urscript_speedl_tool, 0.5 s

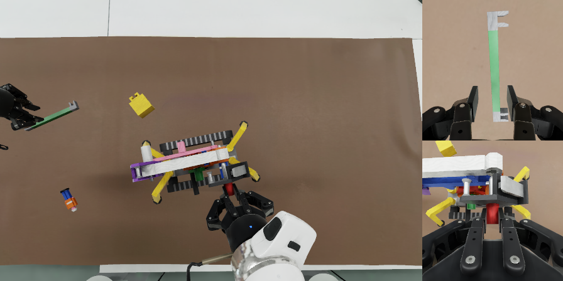R 45 492 -58, -17 86 48, 97 8 22, 20. L -550 673 163, 3 100 0, -38 1 92, 38. Camera 748, 0 99 11, 100 0 0

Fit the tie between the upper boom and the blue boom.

speedl(in_tool([0.000, 0.000, 0.000, 0.00, 0.00, 0.00]), a=5) # right
rq_move(255) # right
speedl(in_tool([0.003, 0.001, 0.017, 0.01, 0.01, -0.02]), a=5) # left
rq_move(145) # left
